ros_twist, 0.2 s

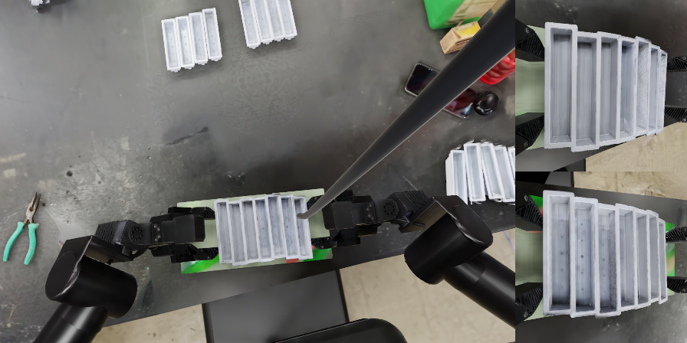R 252 -90 68, 2 58 -82, 100 -3 0, 61. L 263 120 70, -3 -58 -81, -100 5 0, 61. Camera 217 33 993, 18 -3 -98, -14 -99 0

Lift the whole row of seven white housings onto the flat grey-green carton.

right_twist: {linear: {x: 0.000, y: -0.008, z: 0.001}, angular: {x: 0.00, y: 0.00, z: 0.00}}
right_gripper: {position: 0.060}
left_twist: {linear: {x: 0.003, y: 0.008, z: -0.002}, angular: {x: 0.00, y: 0.00, z: 0.00}}
left_gripper: {position: 0.060}
